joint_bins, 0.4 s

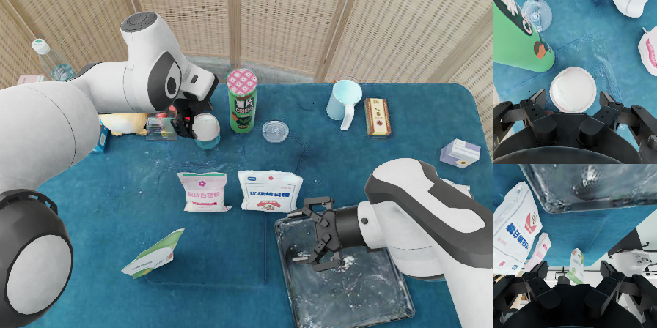R joints 11 -1 -13 -150 61 116 -11, 368 -93 153, -13 78 -61, -99 -16 0, 85. L joints 12 37 -19 -98 -3 129 61, 655 158 93, -7 -23 -97, -95 30 0, 85. Camera 248 -1 872, 36 3 -93, 10 -100 0

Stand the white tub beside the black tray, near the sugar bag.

128 128 128 128 128 128 128 255 127 131 128 127 129 132 128 255
